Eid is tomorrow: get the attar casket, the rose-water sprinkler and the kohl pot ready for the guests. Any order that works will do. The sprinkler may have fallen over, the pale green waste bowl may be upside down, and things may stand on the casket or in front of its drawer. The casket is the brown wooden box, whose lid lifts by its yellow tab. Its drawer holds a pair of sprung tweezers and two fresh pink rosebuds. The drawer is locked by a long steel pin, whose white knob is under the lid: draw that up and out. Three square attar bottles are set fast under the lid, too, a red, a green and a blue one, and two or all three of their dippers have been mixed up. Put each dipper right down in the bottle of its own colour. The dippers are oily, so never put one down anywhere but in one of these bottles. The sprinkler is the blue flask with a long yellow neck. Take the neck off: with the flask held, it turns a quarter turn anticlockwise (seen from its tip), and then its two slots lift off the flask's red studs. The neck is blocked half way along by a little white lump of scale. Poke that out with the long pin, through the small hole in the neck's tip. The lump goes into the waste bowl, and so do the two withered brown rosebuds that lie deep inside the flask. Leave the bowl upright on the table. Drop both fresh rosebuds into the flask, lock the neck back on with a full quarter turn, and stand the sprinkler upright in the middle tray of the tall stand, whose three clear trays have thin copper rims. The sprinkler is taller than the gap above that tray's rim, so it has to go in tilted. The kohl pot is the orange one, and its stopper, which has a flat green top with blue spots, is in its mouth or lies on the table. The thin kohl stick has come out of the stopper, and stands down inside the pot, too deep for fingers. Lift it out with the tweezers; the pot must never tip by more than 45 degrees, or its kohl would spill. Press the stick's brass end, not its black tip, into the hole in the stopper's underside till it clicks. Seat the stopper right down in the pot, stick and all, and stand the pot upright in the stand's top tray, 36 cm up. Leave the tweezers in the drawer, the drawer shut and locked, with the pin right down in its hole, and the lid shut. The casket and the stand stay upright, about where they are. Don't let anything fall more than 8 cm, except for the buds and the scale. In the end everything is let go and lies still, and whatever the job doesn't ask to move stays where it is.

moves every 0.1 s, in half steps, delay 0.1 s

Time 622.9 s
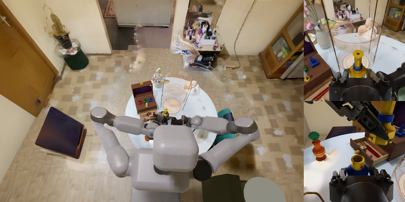C561 R521820372419556518521499598058e634710322 L529788383536562570589501454043e414734348

R495532504
R502512506
R499504504
R501504504
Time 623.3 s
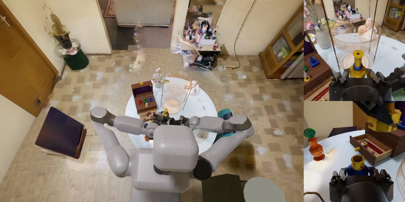C561 R520823372418555517520500598058e631713326 L529788383536562570589501454043e414734348

R501502504
R503502501
R503504501
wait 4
R503502501499500498517 L453512511
R503502501499500498517 L407524519
R500500500500500500514 L377532524499500503490
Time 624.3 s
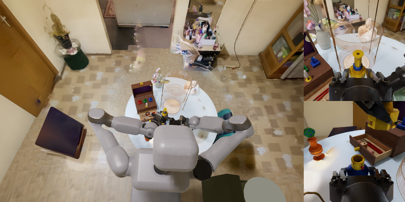C561 R521824373419556517521500598069e631713326 L521790385536562570588501453043e405733340

R497498497 L379532518
R521482492 L376532522e402494370
R543466489 L378532521e417494366
R540436498494512496500 L378532521
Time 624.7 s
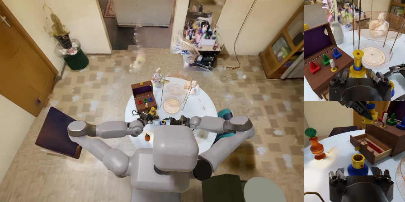C561 R525821372419556517520500598073e633711322 L498796389538562568587501451043e385730317

R523412504490524491500 L375530526
R485400512487534488500 L421522516
R463408516482540485500 L468512505
R447430513482538485500
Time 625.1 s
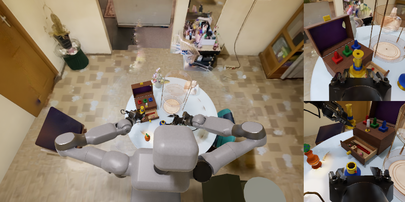C561 R527805376431567529545508589073e637702314 L482800393536562569588501453043e378727301

R450458514484540485500
R453484511481540483500
R454492515481538482500
R454498519481538482500
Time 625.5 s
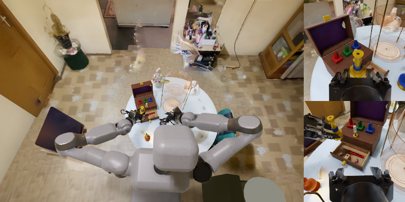C561 R518801380452579538572511568073e626695324 L482800392536562569588501453043e378727301

R455500523482540481500
R456522525483542483500
R456540526481542483500
R460566525481544482500
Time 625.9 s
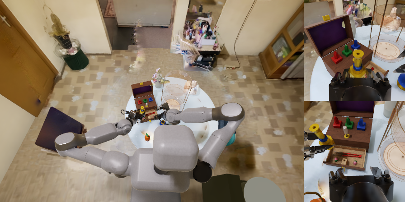C561 R511806383476590536591508541073e606693341 L483800392536563569588501453043e378727301

R457576533482544481500
R473550518488524491500e441562543
R488512515497508499500e497540514
R499498504
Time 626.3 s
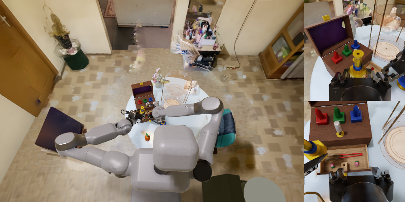C561 R506816387490594532597502522073e590699352 L483800392536563569588501453043e378727301

R496496499
R497498499
R497500499
R497500499501500502460
